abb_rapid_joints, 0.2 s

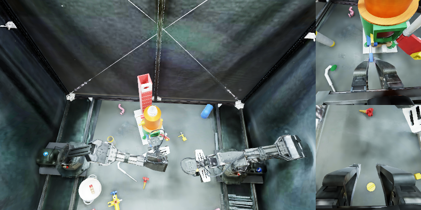R joints 10 -35 45 2 49 -2, -54 -196 183, -10 47 -88, 98 20 0, 28. L joints -5 41 -23 38 96 -120, 84 14 83, 65 30 -70, 35 -93 -7, 10. Camera -207 7 1226, 44 -2 -90, 4 -100 4
T_ROB_R: MoveAbsJ [9.7,-34.5,45.2,1.6,49.2,-1.6], vmax, fine, tool0;
T_ROB_R: g_MoveTo 27.7;
T_ROB_L: MoveAbsJ [-5.3,40.7,-22.7,37.8,96.0,-119.7], vmax, fine, tool0;
T_ROB_L: g_MoveTo 10.0;

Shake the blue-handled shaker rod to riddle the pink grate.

T_ROB_R: g_MoveTo 29.2;
T_ROB_L: MoveAbsJ [-6.6,40.8,-23.2,37.5,95.8,-119.8], vmax, fine, tool0;
T_ROB_L: g_MoveTo 6.0;
